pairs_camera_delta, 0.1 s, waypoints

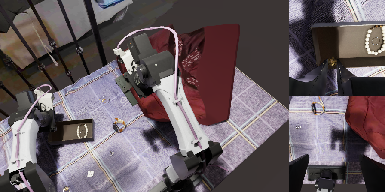R -9 -6 739, -27 15 95, 79 -53 31, 87. L -395 139 923, -2 11 99, 100 -7 3, 15. Camera 958, 0 -52 -86

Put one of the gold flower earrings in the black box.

R: position x=+0 y=+0 z=+0 | L: position x=-6 y=-7 z=+16 rotation rx=+1.1 ry=-4.6 rz=-3.5 grip=-6
